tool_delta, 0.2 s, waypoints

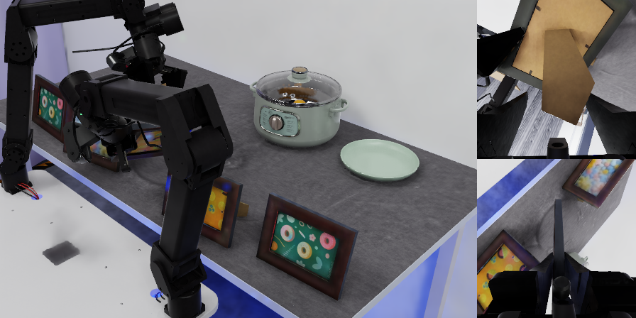R -225 575 1060, 14 67 73, -27 -68 68, 13. L -152 510 1127, 33 69 -65, 54 43 73, 79. Camera 772, 0 50 86, 100 -1 0

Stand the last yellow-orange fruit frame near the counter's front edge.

R546530515498527525487 L508512471481499502501
